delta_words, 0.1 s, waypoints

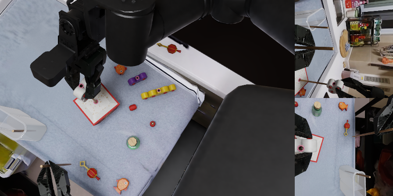R -169 649 166, -24 91 -34, -84 -1 55, 28. L -244 667 -20, -36 18 92, 93 1 37, 5. Camera 926, 0 97 22, 100 0 0

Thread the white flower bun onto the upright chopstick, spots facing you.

R right 1 down 2 tipnear 1 ccw 1 close 28 L right 0 cw 1 close 5
